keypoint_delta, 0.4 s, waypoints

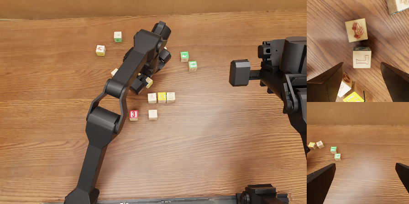R 274 608 346, -4 67 74, 100 0 6, 86. L -26 846 420, -6 100 5, 63 0 78, 51. Camera 904, -1 93 36, 100 1 0

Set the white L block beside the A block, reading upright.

R500500500498499500498500500 L499537502503499504498499497
